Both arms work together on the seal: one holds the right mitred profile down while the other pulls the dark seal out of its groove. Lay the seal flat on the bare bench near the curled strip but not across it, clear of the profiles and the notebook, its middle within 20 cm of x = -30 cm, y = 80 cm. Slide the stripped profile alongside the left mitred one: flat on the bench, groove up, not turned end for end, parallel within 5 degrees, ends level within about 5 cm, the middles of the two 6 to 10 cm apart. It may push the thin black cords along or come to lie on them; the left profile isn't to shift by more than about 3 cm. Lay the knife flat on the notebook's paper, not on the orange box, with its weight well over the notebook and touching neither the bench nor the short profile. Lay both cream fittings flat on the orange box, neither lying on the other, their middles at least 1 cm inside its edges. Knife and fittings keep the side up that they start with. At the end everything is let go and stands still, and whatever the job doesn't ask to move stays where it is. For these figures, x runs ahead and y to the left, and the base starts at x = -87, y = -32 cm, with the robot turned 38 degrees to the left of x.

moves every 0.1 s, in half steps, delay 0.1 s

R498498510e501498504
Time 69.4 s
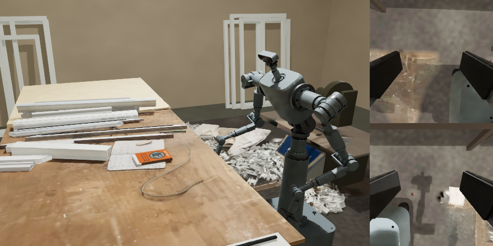C520 R545825819467593487466501594088e648723863 L636830641469594490465498594088e737717670 E500531

R499496542501508498500e503494520 L505500504
R496492588501516496500e501488543 L505500504
R489482630504522495500e500482564 L503498503
R482466666504530495500e500472583 L503498503
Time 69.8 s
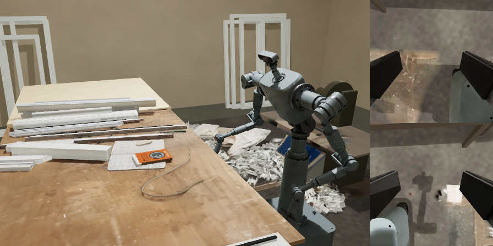C520 R544824831468594489473501596088e647721869 L636830641469594490465498594088e737717670 E500531

R476446694503534497500e498460599 L503500503
R470422710504534499500e497448614
R459392717506536502500e489432624
R448360713504534506500e482416630
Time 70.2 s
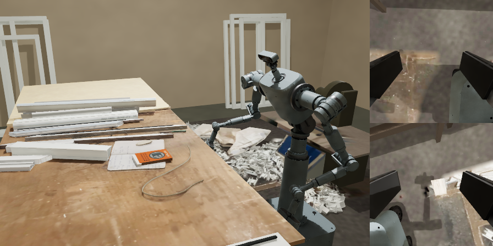C520 R538810871468595499498500600088e645712890 L636830641469594490465498594088e737717670 E500531

R437328694503532510500e475400632
R429300666501528509500e464384627
R420276626500520511500e450368620
R414260579500514513500e439354610
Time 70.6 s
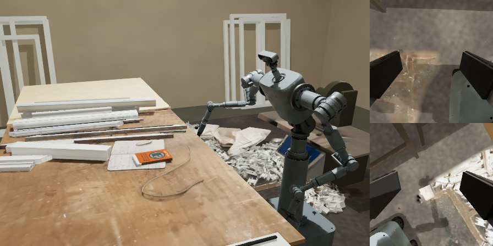C520 R524772908463593507521501598088e638691916 L636830641469594490465498594088e737717670 E500531

R414254526498506512500e426344592
R419258471497498509500e414338573
R435272417496490505500e401336551
R454292368496484499500e388338527
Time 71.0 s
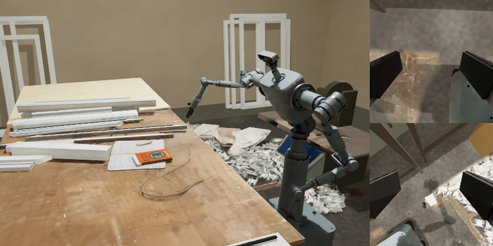C520 R507722909457590504524507597088e622659934 L636830641469594490465498594088e737717670 E500531

R478320332496478492500e379346505
R504350308498472489500e375356482
R534382295501470485500e376368461
R565414298503468480500e376384444
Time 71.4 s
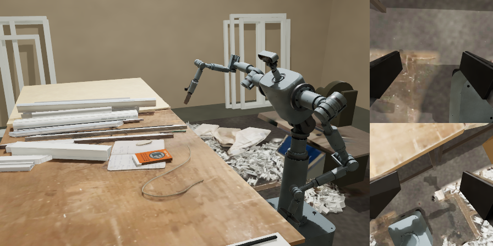C520 R504685873462592494509510599088e598628934 L636830641469594490465498594088e737717670 E500531

R588436311506468477500e380402431
R603458329509468476500e388418421
R613474354511468476500e399434416
R615482382510470478500e413450417
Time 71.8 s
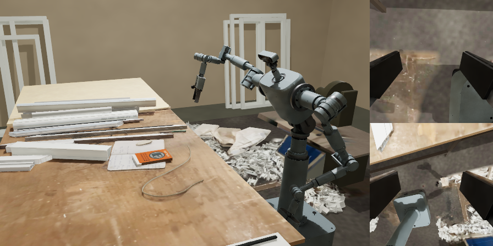C520 R523672834481598492487506599088e574608920 L636830641469594490465498594088e737717670 E500531

R608488408512474479500e424464421
R596492431513478481500e438472426
R580496450509482486500e452482440
R558498470506486489500e468492459
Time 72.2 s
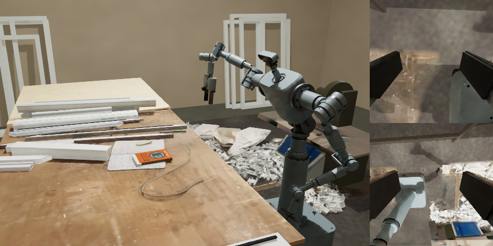C520 R545669816496600497470502595088e559600904 L636830641469594490465498594088e737717670 E500531

R533502485505492493500e481496476
R513502494e493498489
R504502501
hold
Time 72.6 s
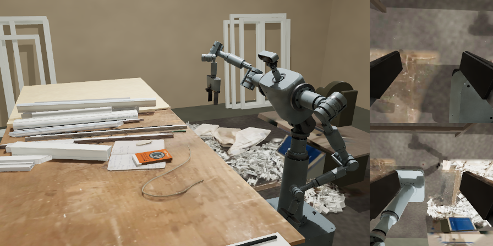C520 R551669812500600499465501594088e555599899 L636830641469594490465498594088e737717670 E500531

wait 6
L501500496e501500496
L507498481500498500500e503498486
L514496461501496498500e507498470
L521494437500494496500e509496452
L522490417500492496500e511494436
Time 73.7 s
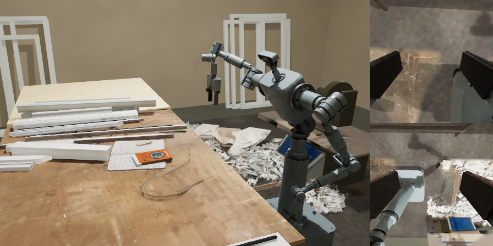C520 R551669812500600500465500594088e555599899 L639829636470595490463498593088e739716665 E500531

L522482399499492497500e512488421
L521472384499490497500e512482409
L520462371499488497500e510476397
L511448359499488497500e507468388
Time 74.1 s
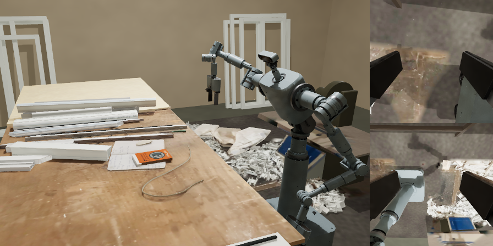C520 R551669812500600500465500594088e555599899 L644825614473596488456499590088e741713648 E500531

L503432352498488499500e502460379
L491414350497488501500e497448373
L480398352497488501500e491436369
L468380356499490502500e482426368
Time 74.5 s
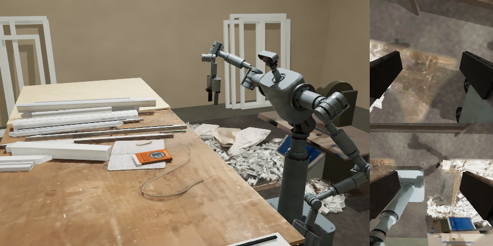C520 R551669812500600500465500594088e555599899 L644810584475596486447499585088e741703624 E500531

L455362366501492503500e475414370
L441346382500492504500e470400374
L430334402500496506500e463388380
L422326422500498504500e455378390
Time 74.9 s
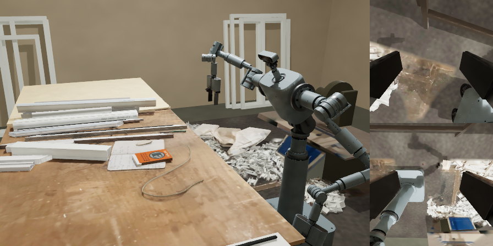C520 R551669812500600500465500594088e555599899 L634780559474595485441496581088e736685597 E500531

L415318447502500505500e447370400
L412312474502504505500e444362414
L415314501504506501500e437358428
L418320527504508500500e434354442
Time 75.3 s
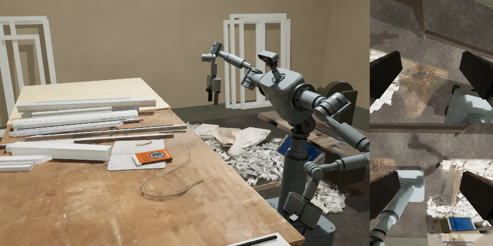C520 R551669812500600500465500594088e555599899 L617742551470595489442491581088e725657578 E500531

L422326550503512499500e432352458
L433338571502514494500e431354473
L444350588503514492500e430358487
L459376606504514489500e430366500
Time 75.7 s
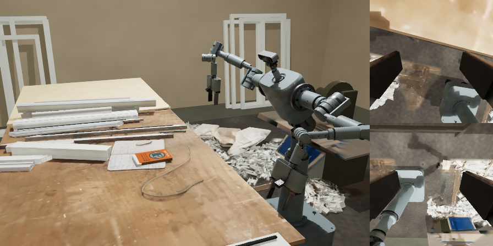C520 R551669813500600500465500594088e555599899 L601706563472596495448489585088e711627570 E500531

L470378606502514490500e438370513
L483396611500514487500e439378522
L495414611501514485500e442388530
L505428608499514485500e446398536
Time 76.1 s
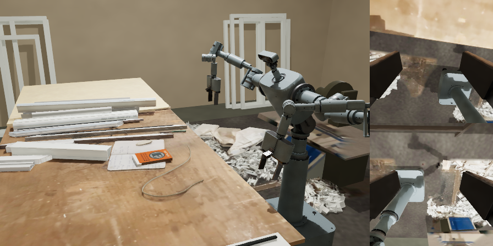C520 R551669813500600500465500594088e555599899 L596684587481598500455491589088e698601572 E500531

L512442600499512485500e451410540
L516454589499510485500e456422539
L521464578497508486500e463434538
L521472565496508488500e468446535
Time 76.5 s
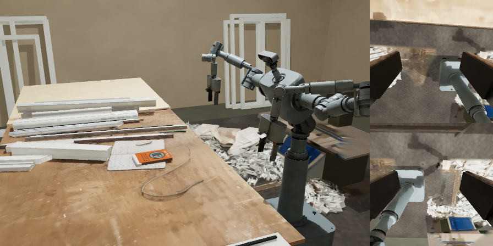C520 R551669813500600500465500594088e555599899 L599673608492600501462496592088e688583580 E500531

L517480551498506489500e474458529
L513486535498502493500e484472522
L508492520499502496500e491484512
L504496508e498494506
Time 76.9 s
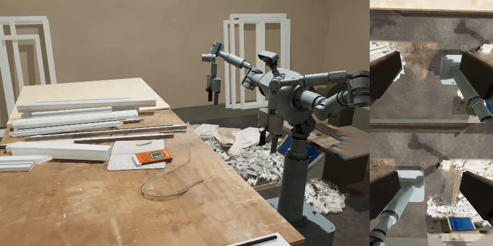C520 R551669813500600500465500594088e555599899 L603669618499600500465500594088e683575585 E500531

hold
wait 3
B505498497
B509496494
B514495492
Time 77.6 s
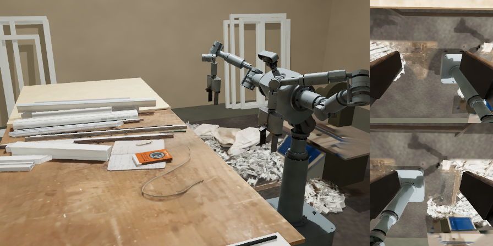C520 R551669813500600500466500594088e555599899 L603669619499600500466500594088e682575586 E500531

B517493490
B518493490
B518492490
B518492490
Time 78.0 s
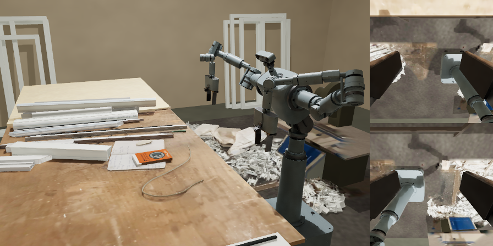C520 R548669815500600500467500594088e553599902 L596669620499600500467500594088e675575586 E500531

B518492490
B519493489
B519493489
B519493489
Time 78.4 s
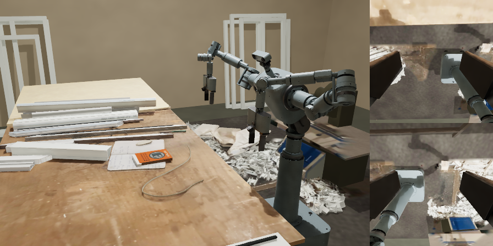C520 R544669818500600500469500595088e551599904 L589669622499600500469500595088e667575586 E500531

B518493489
B518492490
B518492490
B518492490
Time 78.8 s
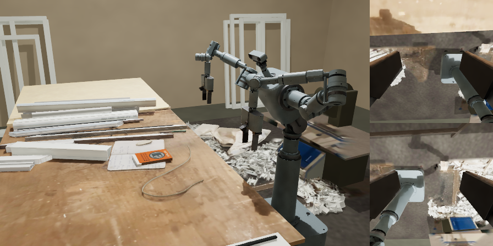C520 R540669821500600500471500596088e549599907 L581669624499600500471500596088e658575587 E500531

B519492489
B519493489
B519493489
B518493489
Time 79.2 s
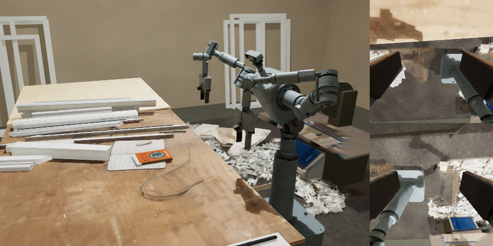C520 R536669824500600500473500596088e547599910 L573669626499600500473500596088e650575588 E500531

B518493490
B518492490
B518492490
B518492489
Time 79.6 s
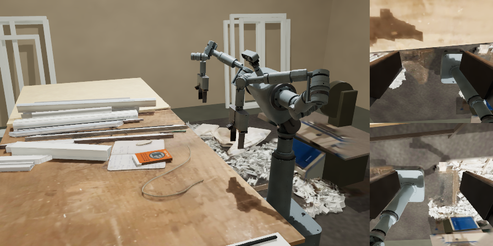C520 R532669827500600500475500597088e545599913 L566669629499600500475500597088e642575588 E500531

B518493489
B518493489
B519493489
B519493490
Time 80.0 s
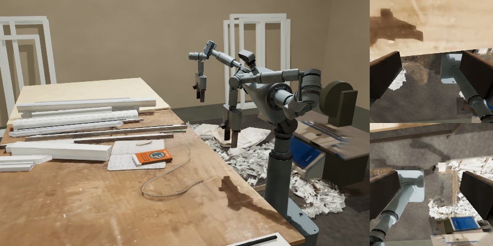C520 R529669830500600500477500597088e543599916 L558669631499600500477500597088e633575590 E500531

B519492490
B519492490
B518492489
B518493489
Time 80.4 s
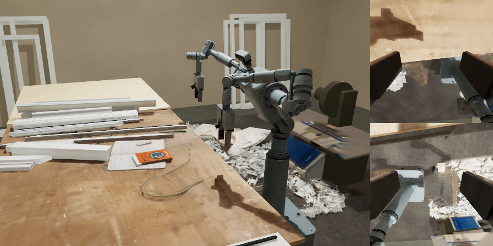C520 R525669833500600500478500598088e541599918 L550669634499600500478500598088e625575591 E500531

B518493489
B518493489
B518493489
B519492490
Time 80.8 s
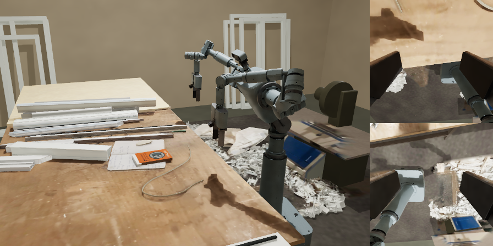C520 R522669837500600500480500598088e539599921 L543669637499600500480500598088e617575592 E500531

B519492490
B519492490
B519493490
B518493489
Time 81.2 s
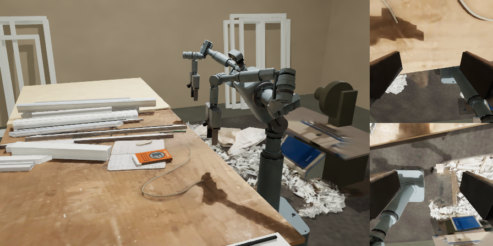C520 R518669840500600500482500598088e537599924 L536669640499600500482500598088e608575594 E500531

B518493489
B518493489
B518493489
B519492490
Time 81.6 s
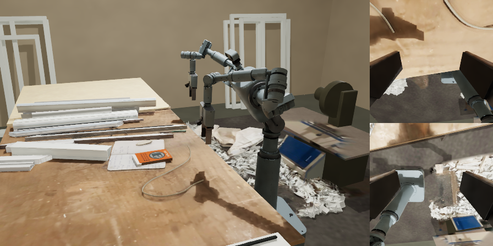C520 R515669843500600500484500599088e535599927 L528669643499600500484500599088e600575595 E500531

B519492490
B519492489
B519493489
B518493489
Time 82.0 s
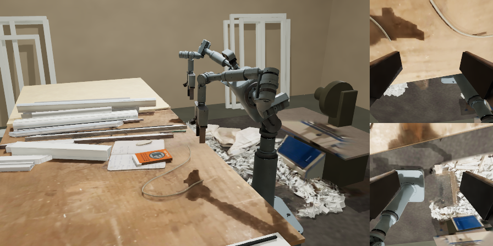C520 R511669847500600500486500599088e534599930 L521669646499600500486500599088e592575597 E500531

B518493490
B518493490
B518493490
B519493489
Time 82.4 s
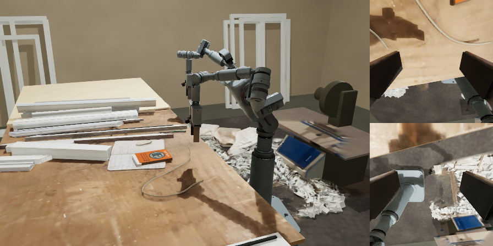C520 R508669850500600500488500599088e532599934 L514669649499600500488500599088e584575599 E500531

B519492489
B519492489
B518492489
B518493490
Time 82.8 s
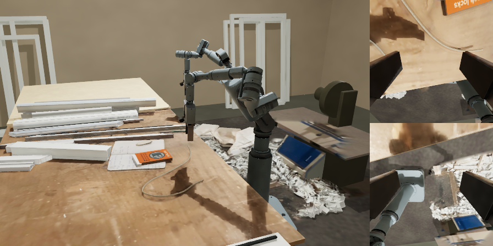C520 R505669854500600500490500600088e530599937 L506669653499600500490500600088e576575601 E500531

B518493490
B518493489
B519493489
B519493489
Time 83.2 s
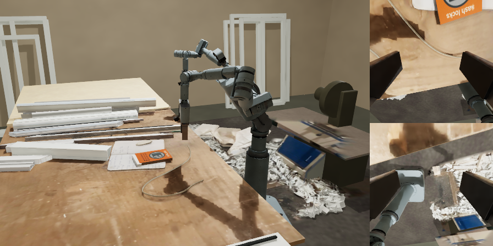C520 R502669858500600500492500600088e529599940 L500669657499600500492500600088e568575604 E500531

B519493489
B519493490
B518493490
B518493490
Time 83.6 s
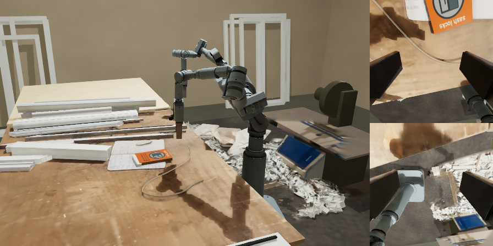C520 R499669861500600500494500600088e528599943 L492669661499600500494500600088e559575606 E500531

B518493490
B518492489
B519492489
B519492489
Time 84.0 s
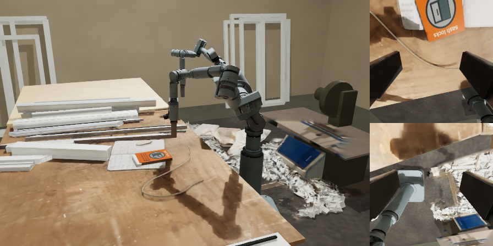C520 R496669865500600500496500600088e526599946 L486669665499600500496500600088e551575609 E500531

B519493489
B519493490
B518493490
B518493490
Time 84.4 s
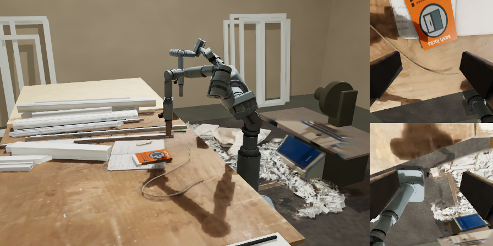C520 R493669869500600500498500600088e525599950 L479669669499600500498500600088e543575612 E500531

B518493489
B519493489
B519493489
B519493489
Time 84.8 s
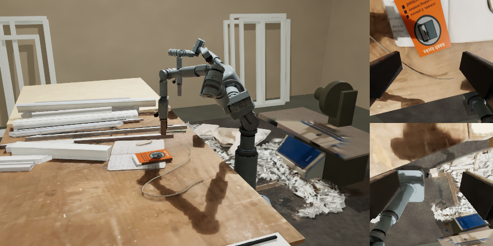C520 R490669873500600500500500600088e524599953 L472669673499600500500500600088e536575615 E500531

B519493490
B518493490
B518493490
B518493489
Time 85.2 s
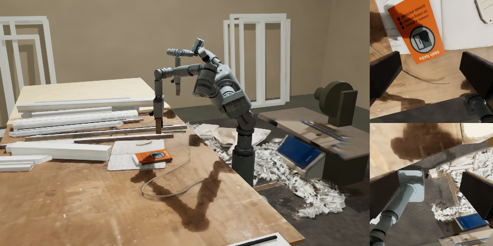C520 R487669877500600500502500600088e522599956 L465669677499600500502500600088e528575618 E500531

B514494492
B510496495
B505498497
hold
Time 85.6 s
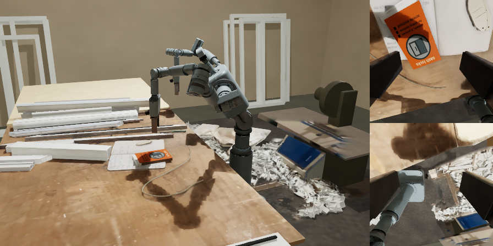C520 R485669880500600500503500600088e521599959 L460669681499600500503500600088e522575620 E500531

hold
hold
hold
E622634
E622634
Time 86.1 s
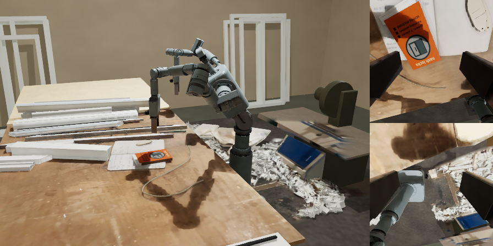C520 R485669880500600500503500600088e521599959 L460669681499600500503500600088e521575621 E503535

E579592
E522527
hold
hold
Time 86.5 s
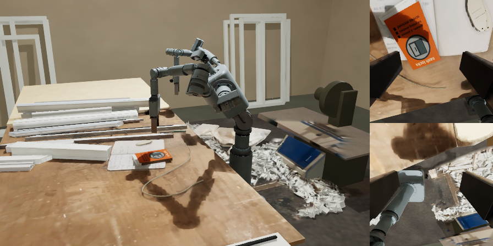C520 R485669880500600500503500600088e521599959 L460669681499600500503500600088e521575621 E524558

L496504501499498502500e496504499
L487510506497494501500e482508503
L475520513496488501500e463516509
L463530524497482503500e447524514
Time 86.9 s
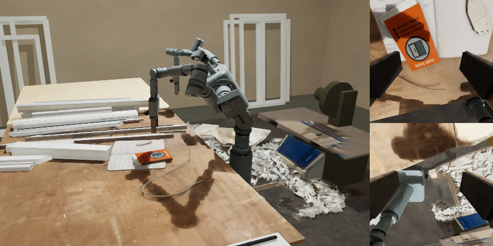C520 R485669880500600500503500600088e521599959 L458670682499600499500501600088e518576621 E524558

L459542535496478505500e436536517
L455550546496476505500e425548522
L455558559501474504500e418560524
L458562568505470504500e420572524
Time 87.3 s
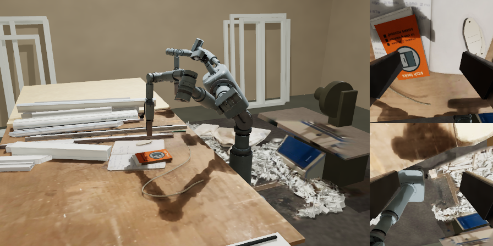C520 R485669880500600500503500600088e521599959 L449678690495600496482503598088e505584625 E524558

L467566575508470503500e425580524
L474566580511470499500e431586524
L481562578513470498500e442588521
L485556571513472498500e454582517
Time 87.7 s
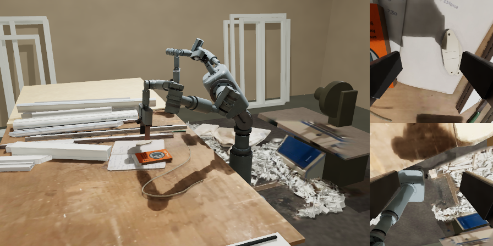C520 R485669880500600500503500600088e522599959 L441690705493600502459496591088e490600630 E524558

L491548560513476498500e466572514
L498536546509482497500e478556510
L500520525505490497500e487534506
L500508513e495514503
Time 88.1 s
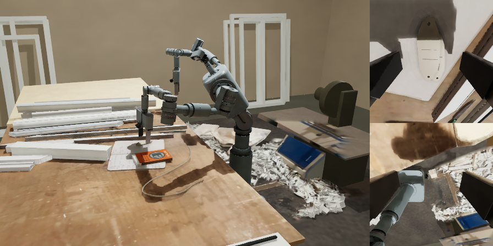C520 R485669880500600500504500600088e522599959 L439699717494599509445489583088e484613632 E524558

hold
hold
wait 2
L499506491500500500495
L496512482499500502495
